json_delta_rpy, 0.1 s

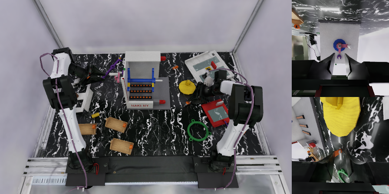R 357 -245 28, 32 57 -75, -5 -79 -62, 33. L 428 260 155, -1 -75 -66, 100 1 -3, 32. Camera -183 11 959, 52 1 -86, 0 -100 -1

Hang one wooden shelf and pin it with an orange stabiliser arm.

{"right": {"grip": 0.33}, "left": {"grip": 0.37}}
